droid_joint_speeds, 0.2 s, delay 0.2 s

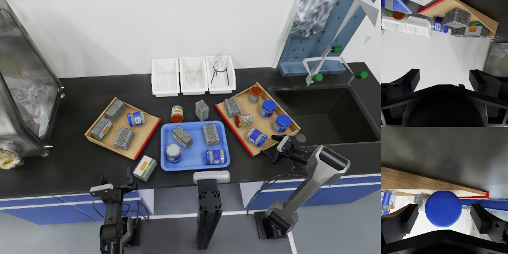R joints -44 118 -47 -99 -65 18, 350 -361 51, 65 62 -44, -73 67 -14, 85. L joints 4 0 1 0 10 -11, 183 310 186, 99 7 -10, -9 98 -18, 85. Camera -174 33 1032, 55 -2 -83, -5 -100 -1

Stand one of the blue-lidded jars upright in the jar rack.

[-0.01, 0.03, -0.02, -0.01, -0.02, 0.00, 0.00, 0.00, 0.00, 0.00, 0.00, 0.00, 0.00, 0.00]
